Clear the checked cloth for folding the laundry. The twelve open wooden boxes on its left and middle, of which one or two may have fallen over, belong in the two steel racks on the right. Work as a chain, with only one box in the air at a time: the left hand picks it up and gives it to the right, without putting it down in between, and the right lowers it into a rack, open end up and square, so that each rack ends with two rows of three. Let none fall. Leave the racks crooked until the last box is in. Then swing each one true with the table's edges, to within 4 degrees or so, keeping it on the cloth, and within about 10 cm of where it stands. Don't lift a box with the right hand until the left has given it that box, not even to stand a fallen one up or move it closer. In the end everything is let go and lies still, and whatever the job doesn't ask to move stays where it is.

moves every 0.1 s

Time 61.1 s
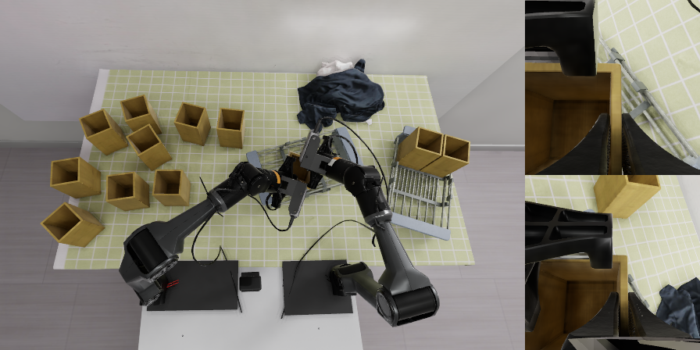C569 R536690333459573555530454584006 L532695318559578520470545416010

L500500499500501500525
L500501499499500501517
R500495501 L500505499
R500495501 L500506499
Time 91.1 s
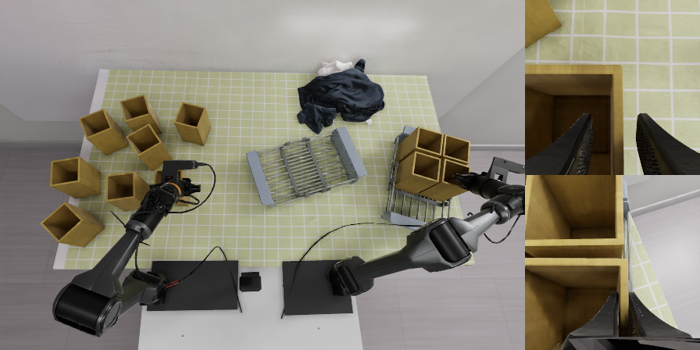C569 R672713327519582554594500466006 L442717321501588548600499499030

R500506500
R500504500
R500503500
R500502500
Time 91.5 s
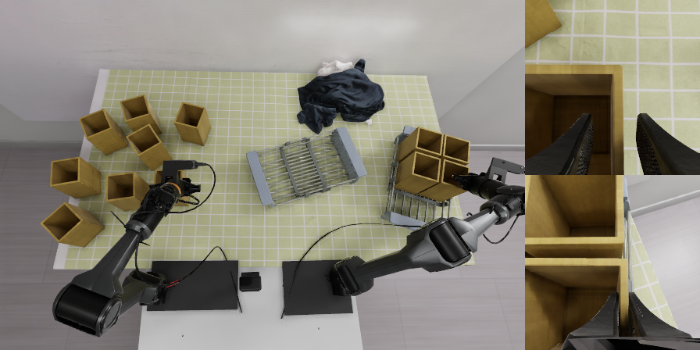C569 R672713327520582554594500466006 L442717321501588548600499499030

R500502500
R500502500
R500502500
hold
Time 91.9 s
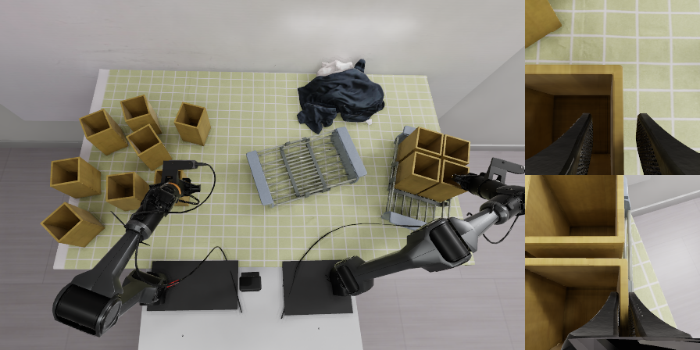C569 R672714327520582554594499467006 L442717321501588548600499499030

hold
hold
hold
hold
R500500500500500501525 L500500500500499500471
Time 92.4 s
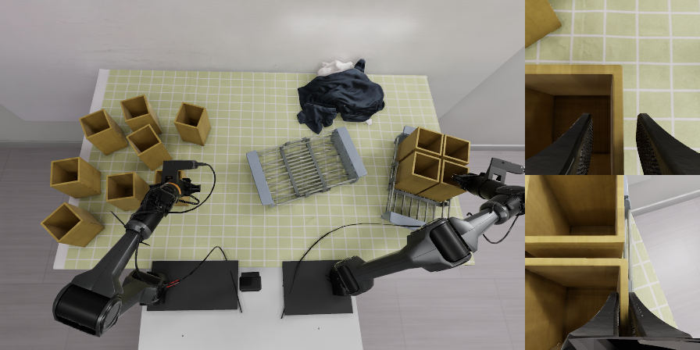C569 R672714327519582554594499467010 L442717321501588548600499499023

R500500500500499501525 L500500500500499500471
R500500500500500501517 L500500500500499500485
R498503499 L500500500500499500495
R498504499 L500500500500500500495
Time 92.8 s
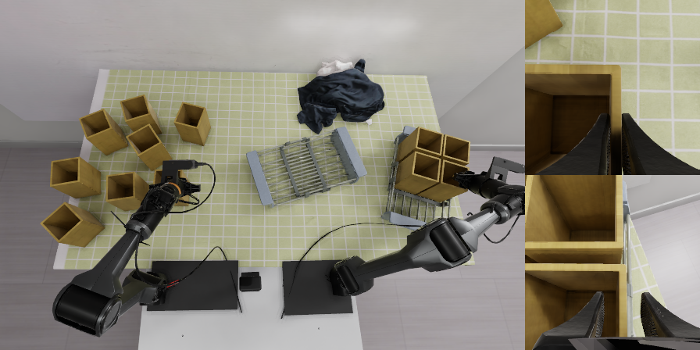C569 R672713328520581555594499467030 L441717321501588548600499500006

R498504499 L500500500500500500495
R499504499
R498497494 L500491499
R496489489 L500481499
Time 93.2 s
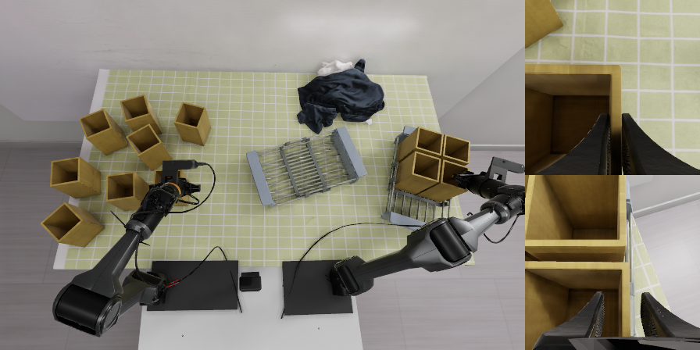C569 R671713328518582554595501468030 L441717321500588547600499500006

R492477483499499500500 L505469500500503501495
R490464477 L511457501502507501495
R484459487500496496500 L519457503505512501495
R477460499500492494500 L524463503506515501495
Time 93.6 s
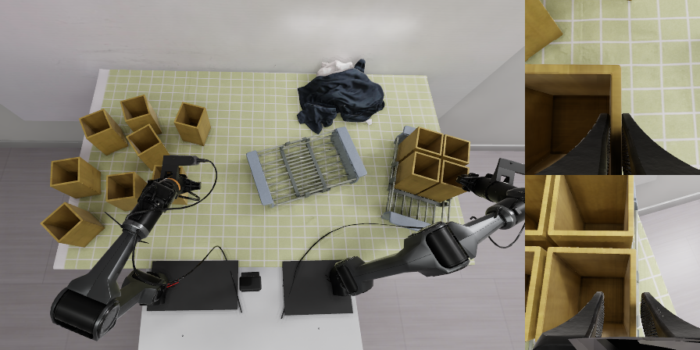C569 R667704323517582555595501470030 L444708321502589546600502494006

R474465508500490494500 L525470502506516502495
R470471515501488494500 L526474501506517502495
R468474520501487493500 L527475501506517502495
R468476522501487493500 L527476502506517501495
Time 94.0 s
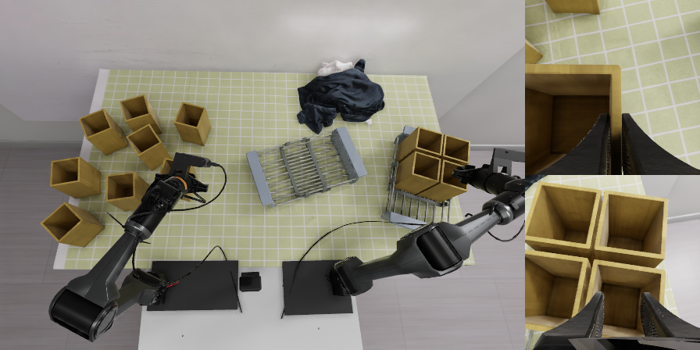C569 R658695328514581557598495482030 L451703321507587548597506476006

R467479523501487493500 L528477502506517501495
R465481523501486494500 L528478501506517502495
R466481522501486494500 L528480501505517502495
R464482521501486494500 L528481501505517502495
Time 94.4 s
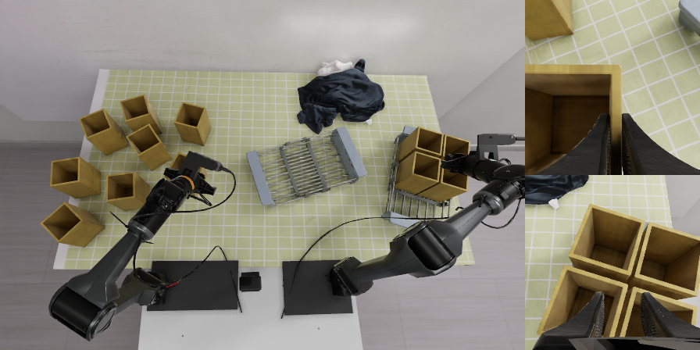C569 R649691335510580560599491495030 L458700322512586550592509462006

R464482521502486493500 L528482501506517502495
R464481520503486493500 L528482501506516502495
R463482518503486493500 L528482501506516502495
R461484517503486494500 L529481501506517501495
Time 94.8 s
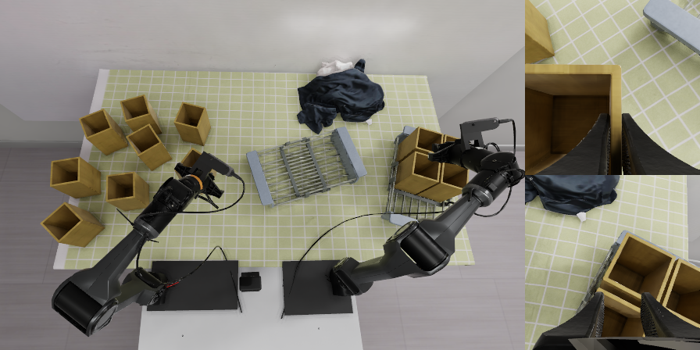C569 R636685342505578563598484513030 L466697322518585549583514445006

R460486516502486494500 L529482500506517501495
R458487514502486495500 L530482499506517502495
R457487512502485495500 L530482499506517502495
R458488510502486495500 L529482500506517501495
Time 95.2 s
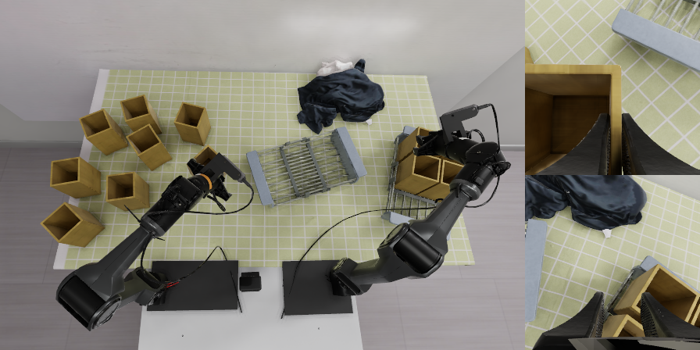C569 R623681347499576565594478528030 L474695322523584548571519432006

R457488508503486495500 L529483499506517501495
R456489506503485495500 L530483498506517501495
R456489505503486495500 L530483498506517501495
R456489502503486495500 L530483498506517501495
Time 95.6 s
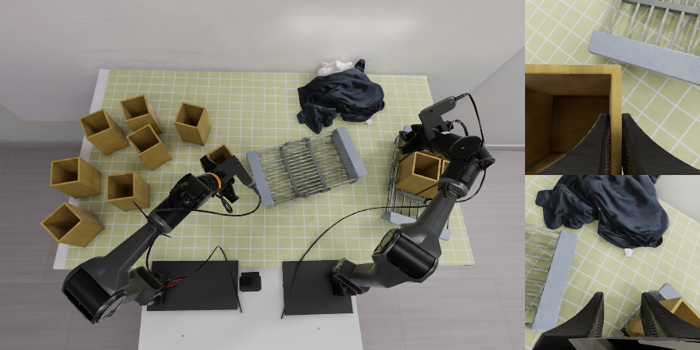C569 R609678349492575566587473542030 L482694322528584546557524421006

R455490499503486496500 L531483498507517501495
R456491498503486496500 L530484497507517501495
R455492495503486496500 L531484497507517501495
R455493492504485496500 L531484497507517501495
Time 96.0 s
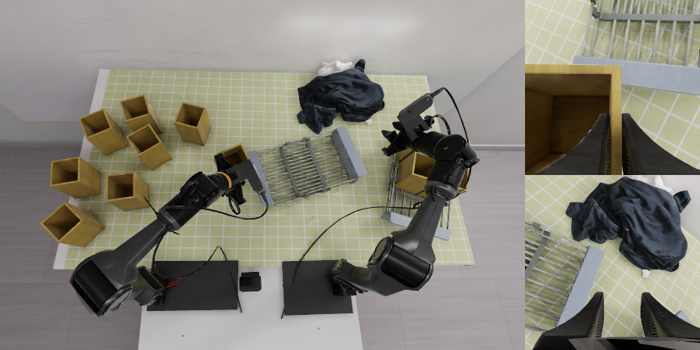C569 R595676349484574566578468554030 L491693322533584544541529414006

R456494491504486496500 L530485497506516501495
R457494489504486496500 L530486496506516501495
R457494487504486497500 L531486496506517500495
R459494486504487497500 L530486495506517500495
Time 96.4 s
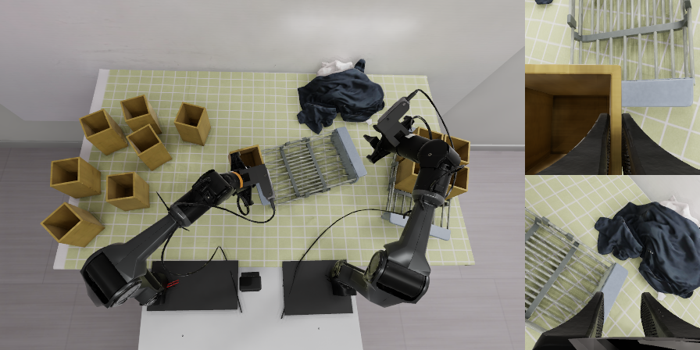C569 R580675345476573565566464565030 L499693321536584540525533409006

R459496484504486497500 L530486495507517500495
R460497481504486497500 L531487495507517500495
R461498481504487498500 L531487495507516500495
R461499479504487498500 L531487494506517500495
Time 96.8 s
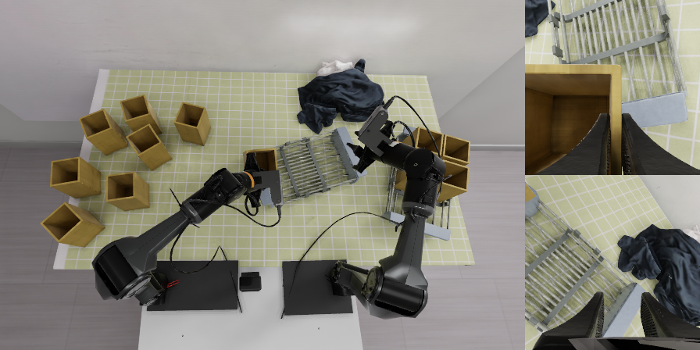C569 R567674338468572562554460574030 L508694321540584537507537407006

R461500477504487499500 L531487494506517500495
R463500477504487499500 L530488494506517500495
R465502478505487499500 L529488494507516499495
R469503480505488499500 L527488494506515499495
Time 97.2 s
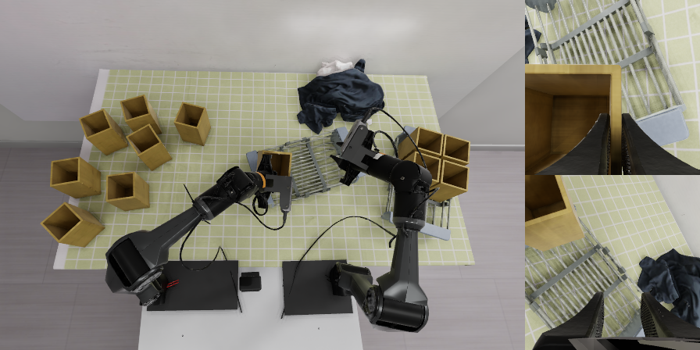C569 R555675330459571558542458580030 L516695320542585532490540409006

R473503483505490499500 L525487494506513499495
R478502487505493500500 L522486495505511498495
R485501491504495500500 L517485496504509497495
R488502496504497500500 L515485496504508497495
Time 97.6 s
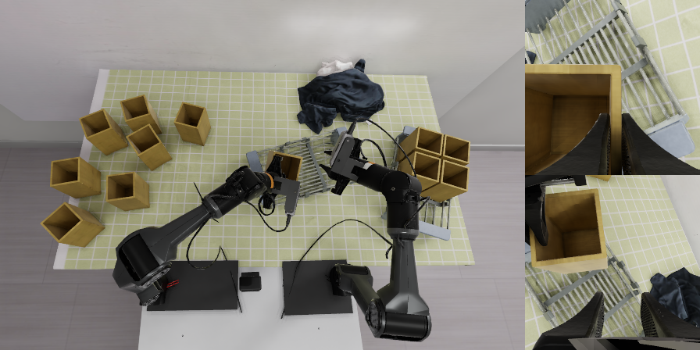C569 R548677325455569556534455583030 L522696319544585530479542412006

R489503500503498500500 L514485496504507497495
R490504501503498500500 L514485497504507497495
R493504502503499500500 L514485497503506496495
R494504502 L513485497503506496495
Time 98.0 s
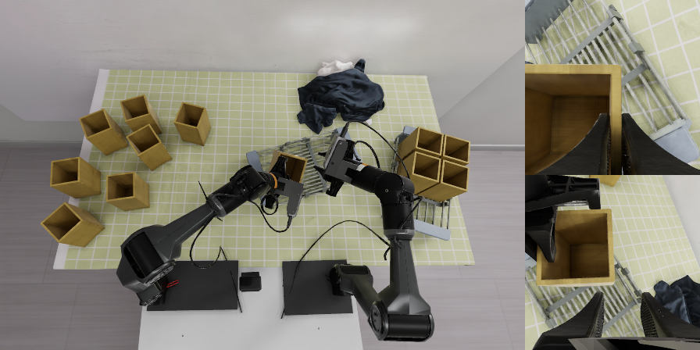C569 R545678325453569555531455583030 L524697319544585529474542413006

R494503501503499500500 L512485496503506496495
R494503501503499500500 L512484496503506497495
R496502501 L511484496503504496495
R498500501 L509483497503503496495
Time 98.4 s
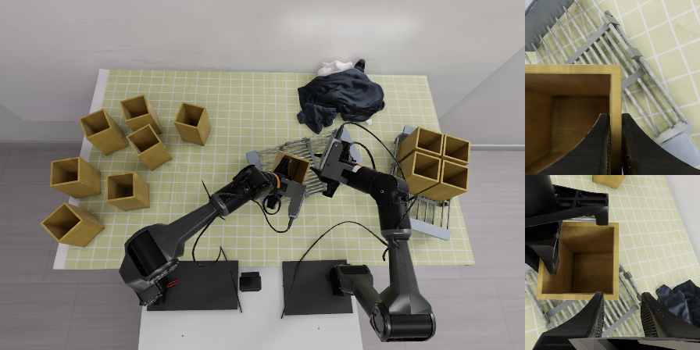C569 R543680325452568555530454584030 L526697318544585527470543415006

R500498501 L507483498503502496495
R500498501 L507483499503502495495
R500498501 L506483499503502495495
R501498501 L506483499503502496495
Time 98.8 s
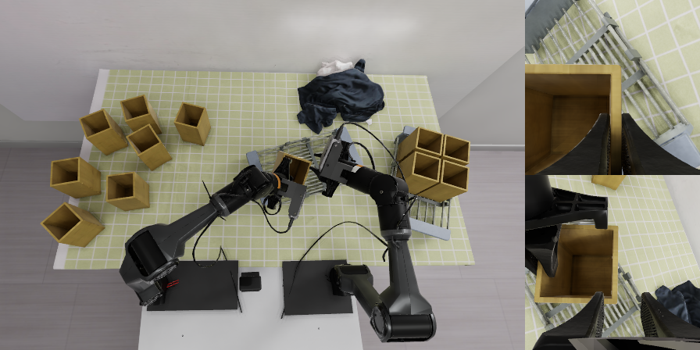C569 R543680325452568556530453583030 L527697318545585527469543415006

L506484499502501496495
L504487499502501496495
L502492499
L501496499
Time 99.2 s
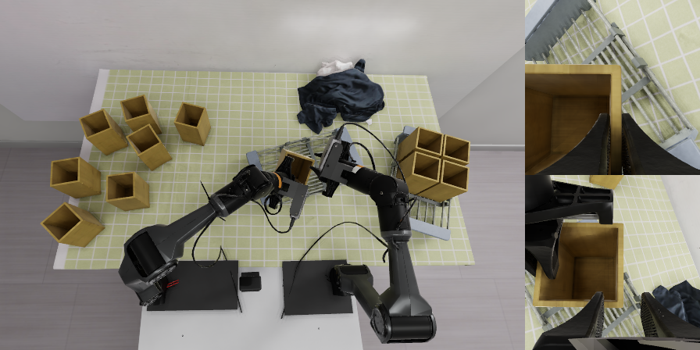C569 R543680325452567556530452583030 L528694318548583528470545416006

hold
hold
hold
hold
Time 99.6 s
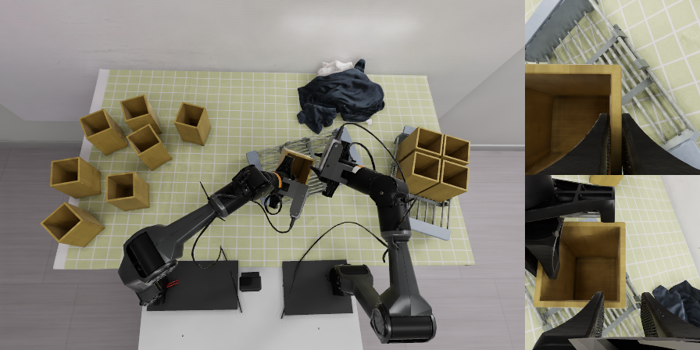C569 R543680325452567556530452583030 L528693318548583528470546417006

hold
hold
hold
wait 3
R491504505
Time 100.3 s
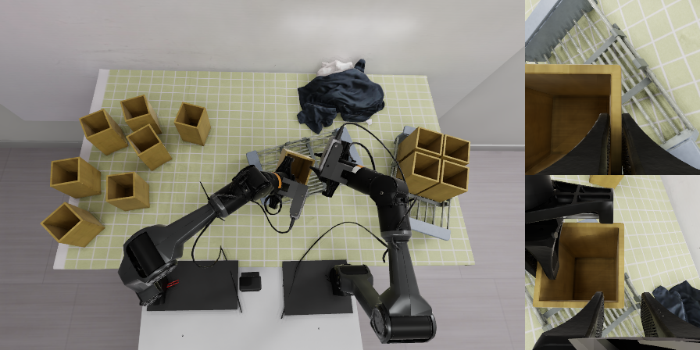C569 R543680326452567557530452582030 L528693318548583528470546416006

R483507511
R486507510
R490512512
R491514513498502500500
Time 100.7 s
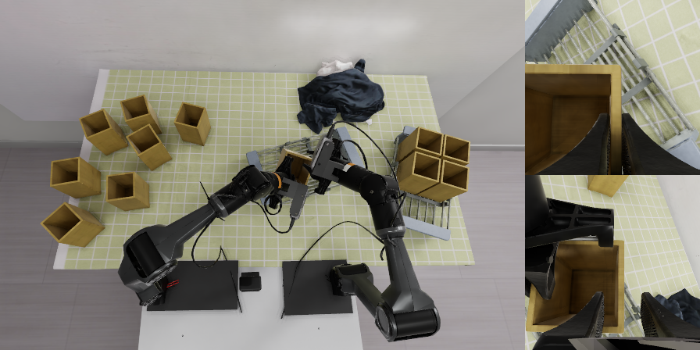C569 R537681328451566557530451582030 L528693318548583528470546416006

R490515513
R492514512
R494512510
R496511509
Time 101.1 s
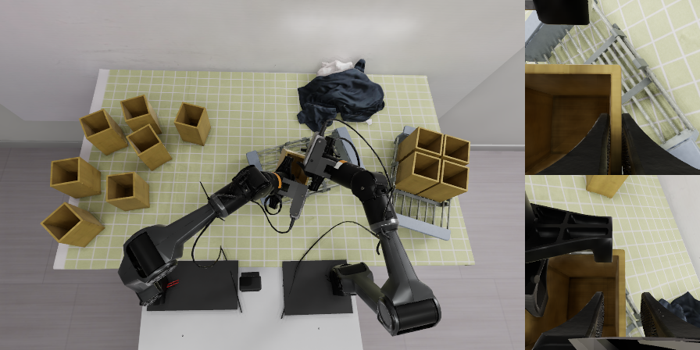C569 R534684331451566557531452582030 L528693318548583528470546416006

R496510508
R496510508
R497509506
R498509506
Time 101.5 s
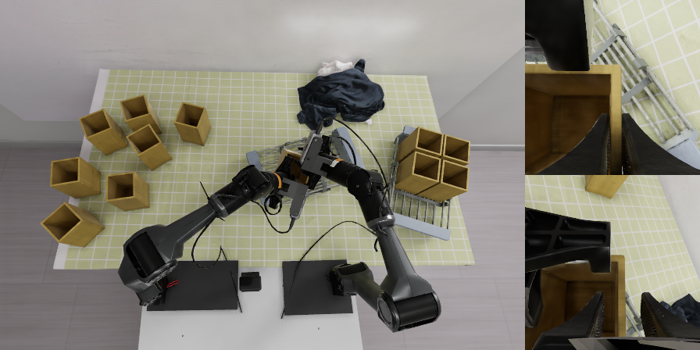C569 R533685332451566557531452582030 L528693318548583528470546416006

R497509506
R498508505
R500507504
R501506503
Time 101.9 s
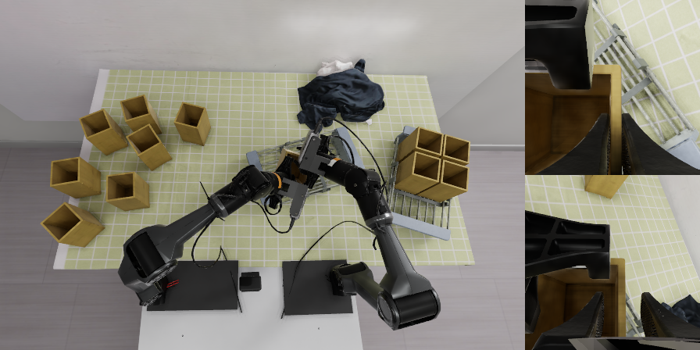C569 R532686333451566557531452582030 L528693318548583528470546416006

R501505502
R501505502
R501505502
R501504502
R500503501
hold
